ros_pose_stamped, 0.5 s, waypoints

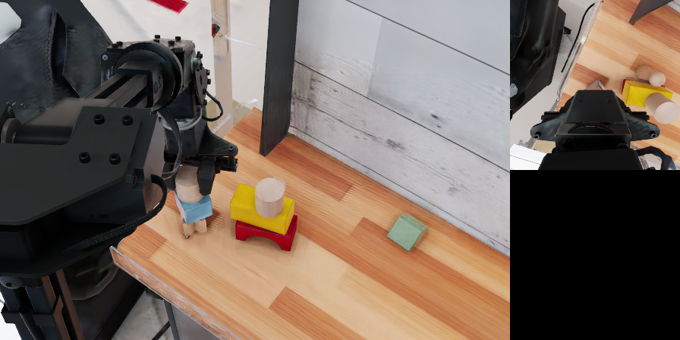R 263 148 79, 0 -1 -100, 42 -91 1, 28. Camera -16 -129 627, 48 34 -81, 57 -82 0
pose: {position: {x: 0.2627, y: 0.1479, z: 0.0794}, orientation: {x: 0.977, y: 0.215, z: 0.001, w: 0.006}}
gripper: {position: 0.0283}

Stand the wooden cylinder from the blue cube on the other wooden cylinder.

pose: {position: {x: 0.2697, y: 0.1307, z: 0.1249}, orientation: {x: 0.977, y: 0.215, z: 0.009, w: 0.002}}
gripper: {position: 0.0176}
